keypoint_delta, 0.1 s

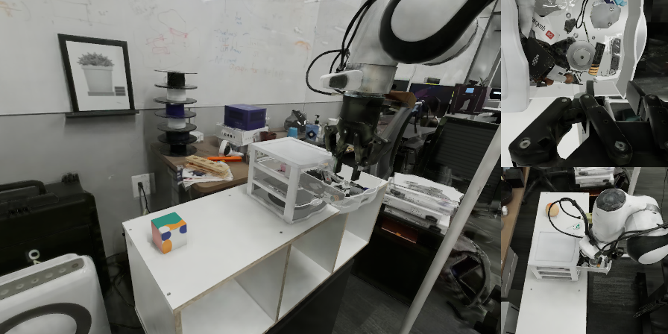R 229 204 491, 2 100 -1, 59 -2 -81, 43. Camera 396, 3 39 92, 100 -8 0

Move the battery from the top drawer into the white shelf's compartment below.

R496498505497499497493501505
